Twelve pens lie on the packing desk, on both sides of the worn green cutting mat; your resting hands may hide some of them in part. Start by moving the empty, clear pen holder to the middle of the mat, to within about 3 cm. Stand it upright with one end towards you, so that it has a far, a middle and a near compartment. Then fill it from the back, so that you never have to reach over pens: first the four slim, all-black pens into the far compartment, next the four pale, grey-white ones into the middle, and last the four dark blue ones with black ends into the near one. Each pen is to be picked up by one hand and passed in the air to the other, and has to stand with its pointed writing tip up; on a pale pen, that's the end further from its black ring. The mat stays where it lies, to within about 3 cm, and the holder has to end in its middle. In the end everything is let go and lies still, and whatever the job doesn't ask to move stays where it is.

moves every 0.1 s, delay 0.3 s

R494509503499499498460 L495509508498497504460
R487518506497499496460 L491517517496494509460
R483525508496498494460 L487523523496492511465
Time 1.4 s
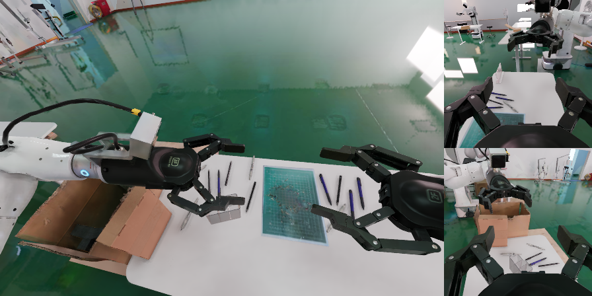C549 R526559285411509545544493589095e611562195 L508561291599511493492507401095e390562251

R482526509496498493469 L486524524496492511484
R484523508497499494481 L487523521496493510494
R483524507497498494491 L487521522497493509500e493485500
R482527508496498494500 L486524523497492510500e493486500
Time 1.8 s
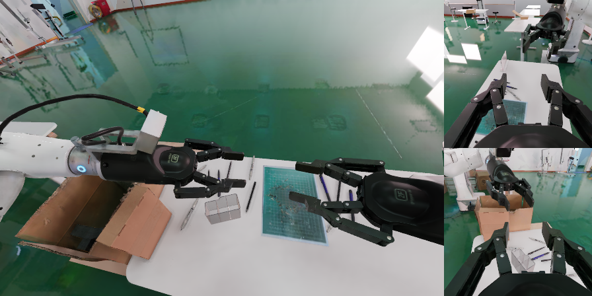C549 R521566287411516543542494590048e611562199 L505568298598522500500500400053e387558251

R480528509496498494500 L485526524496492510500
R487518506498499496500 L490516516498495506500
R487518506498498495500e497496513 L490516516498495506500
R484525508496498493500e495495519 L487522520497493508500
